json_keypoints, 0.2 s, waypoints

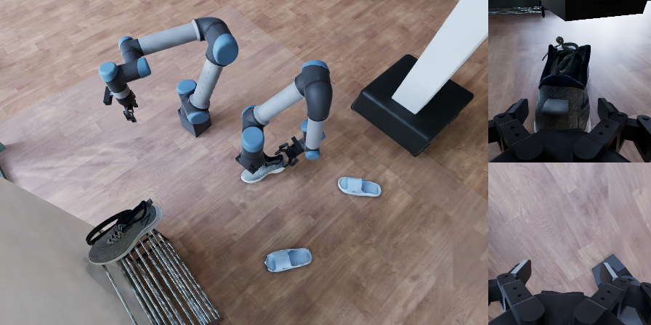R 329 -245 457, -3 2 -100, -67 -75 0, 85. L -143 350 74, 84 -33 -44, -37 -93 0, 85. Camera 586 734 1582, -34 -31 -89, -68 73 0
{"right": {"points": [331.9, -248.3, 577.4, 363.7, -206.1, 457.5, 293.8, -284.4, 457.4]}, "left": {"points": [-243.0, 389.7, 126.0, -161.7, 301.6, 73.5, -123.3, 399.1, 73.8]}}

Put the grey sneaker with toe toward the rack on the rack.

{"right": {"points": [331.9, -248.3, 577.3, 363.7, -206.1, 457.4, 293.8, -284.4, 457.3]}, "left": {"points": [-232.8, 387.0, 121.4, -151.8, 298.5, 69.0, -113.1, 396.0, 69.1]}}
